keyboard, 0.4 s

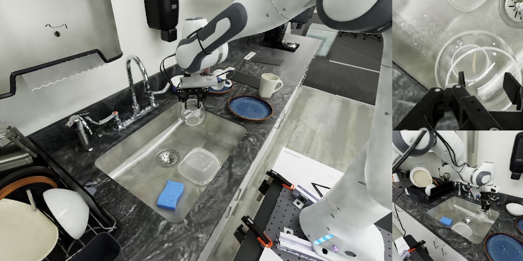R 5 482 711, 1 100 0, -99 1 -17, 52. Camera 543, 3 66 75, 100 -5 0

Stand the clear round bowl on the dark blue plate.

> d21 r43 s1 z36
